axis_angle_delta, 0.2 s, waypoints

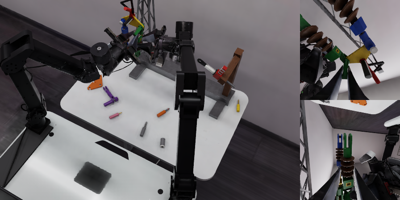R 403 82 283, -19 96 -20, -98 -21 -5, 30. L 382 84 347, 99 -10 10, 1 77 63, 12. Camera -399 -397 1233, 51 27 -82, 48 -88 0

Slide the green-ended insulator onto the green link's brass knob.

right position: -0.2 -0.3 0.0; rotation: -0.92 0.34 0.20 2.5; gripper: 0.0
left position: 0.0 0.0 0.0; gripper: 0.0
